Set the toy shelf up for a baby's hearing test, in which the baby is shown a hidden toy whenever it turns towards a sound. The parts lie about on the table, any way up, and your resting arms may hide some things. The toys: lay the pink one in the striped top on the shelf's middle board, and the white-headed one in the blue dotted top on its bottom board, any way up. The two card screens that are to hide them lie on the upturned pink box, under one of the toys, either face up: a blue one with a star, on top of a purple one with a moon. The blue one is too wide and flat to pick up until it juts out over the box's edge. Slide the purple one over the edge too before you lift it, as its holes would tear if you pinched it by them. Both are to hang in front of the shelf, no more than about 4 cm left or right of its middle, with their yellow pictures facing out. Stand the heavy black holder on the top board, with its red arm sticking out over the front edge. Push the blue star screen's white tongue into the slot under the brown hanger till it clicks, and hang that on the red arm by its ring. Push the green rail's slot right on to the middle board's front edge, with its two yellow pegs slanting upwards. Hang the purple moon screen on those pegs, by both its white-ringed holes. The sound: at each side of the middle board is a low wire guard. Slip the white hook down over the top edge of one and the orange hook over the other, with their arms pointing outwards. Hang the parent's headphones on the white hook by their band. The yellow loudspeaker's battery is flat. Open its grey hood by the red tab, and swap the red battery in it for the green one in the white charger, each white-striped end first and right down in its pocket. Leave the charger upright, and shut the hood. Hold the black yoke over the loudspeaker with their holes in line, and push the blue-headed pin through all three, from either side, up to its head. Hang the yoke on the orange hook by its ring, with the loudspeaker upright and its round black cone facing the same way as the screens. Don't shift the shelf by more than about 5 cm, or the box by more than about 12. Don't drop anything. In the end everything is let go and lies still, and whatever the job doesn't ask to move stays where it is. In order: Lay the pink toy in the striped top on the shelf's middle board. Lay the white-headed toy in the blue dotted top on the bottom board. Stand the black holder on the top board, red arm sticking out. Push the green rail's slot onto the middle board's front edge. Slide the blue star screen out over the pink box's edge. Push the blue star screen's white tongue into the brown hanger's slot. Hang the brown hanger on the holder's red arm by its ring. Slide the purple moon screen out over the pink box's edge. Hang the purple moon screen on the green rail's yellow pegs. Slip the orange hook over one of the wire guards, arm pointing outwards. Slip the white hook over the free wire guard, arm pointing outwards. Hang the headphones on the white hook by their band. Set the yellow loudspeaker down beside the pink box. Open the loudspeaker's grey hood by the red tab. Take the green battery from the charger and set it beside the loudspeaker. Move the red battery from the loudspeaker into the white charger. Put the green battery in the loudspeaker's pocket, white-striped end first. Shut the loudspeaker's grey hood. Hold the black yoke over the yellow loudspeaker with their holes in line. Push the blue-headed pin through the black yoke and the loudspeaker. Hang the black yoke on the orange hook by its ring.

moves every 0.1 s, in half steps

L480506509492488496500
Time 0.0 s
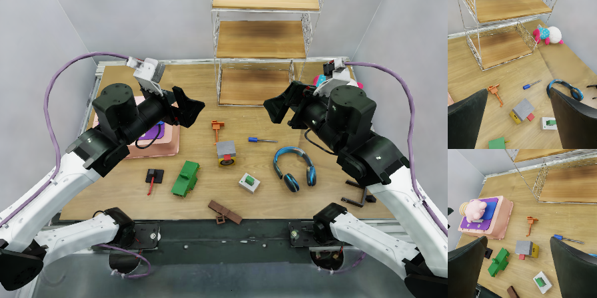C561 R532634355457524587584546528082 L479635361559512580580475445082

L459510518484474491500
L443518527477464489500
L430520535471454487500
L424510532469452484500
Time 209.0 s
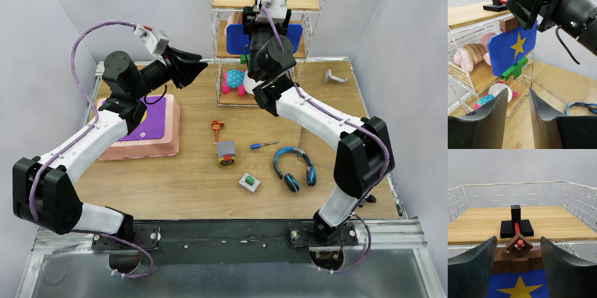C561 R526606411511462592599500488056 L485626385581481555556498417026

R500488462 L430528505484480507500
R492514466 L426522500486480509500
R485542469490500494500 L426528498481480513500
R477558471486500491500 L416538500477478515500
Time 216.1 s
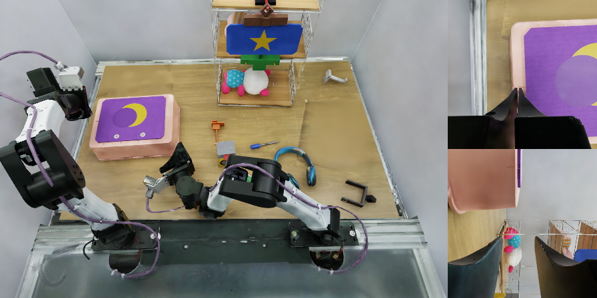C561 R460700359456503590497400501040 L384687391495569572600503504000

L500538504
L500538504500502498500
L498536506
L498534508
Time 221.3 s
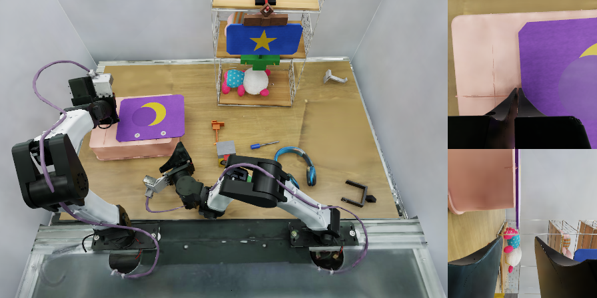C561 R460699359456502590498400501040 L403696392495569572600502504000

R503468514500510498500 L482458503
R501488512500510498500 L484450507
R499516512498510494500 L487444513508502502500
R497532514498508492500 L489438519512504503500
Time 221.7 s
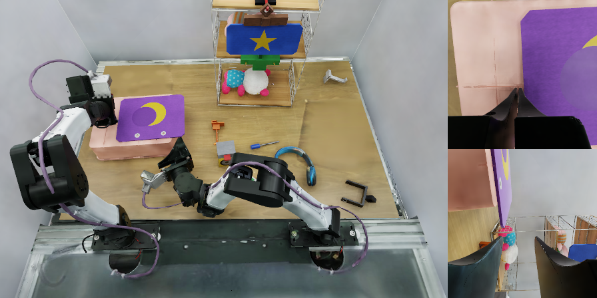C561 R460693360459500591501400501040 L402696389496573568600501505000

R495538514498508492500 L489434523514504503500
R495546514498508490500 L489434525516504503500
R495554514496508490500 L489436525516504503500
R497552514496506490500 L489442525516504505500
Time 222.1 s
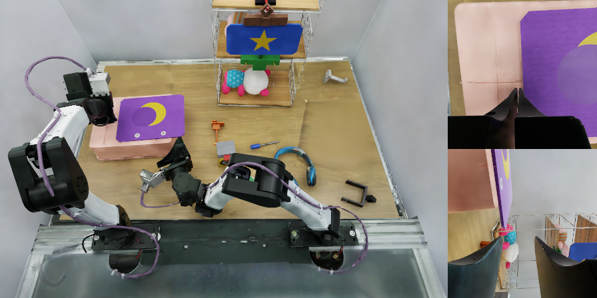C561 R460695361461500592502400501040 L402693388496574567600501505000

R497544512498506490500 L489446527516504505500
R498538510498504492500 L489450529516504505500
R498536510498504492500 L486452531516504505500
R498536510498504492500 L486452531518504505500
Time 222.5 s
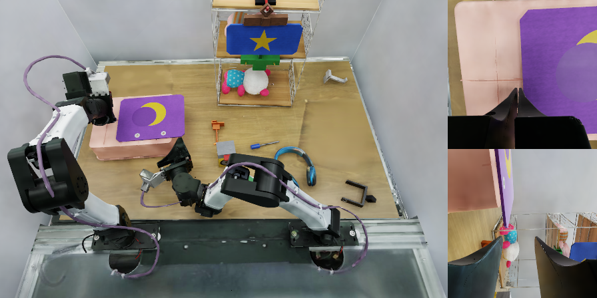C561 R460695361462500592501400501040 L402692388496574567600501505000

R498536510498502492500 L486452533518504505500
R498534508498502492500 L489458529516502505500
R500522504498502492500 L493468522514502503500
R498506502 L497482516510502502500
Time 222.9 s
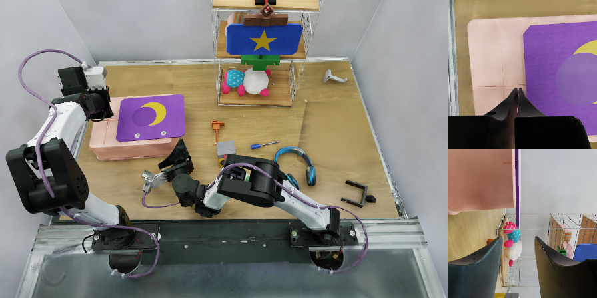C561 R460700362463502593498400501040 L401687391496570571600502504000

R496498500 L498490510506502500500
L498496506
hold
hold
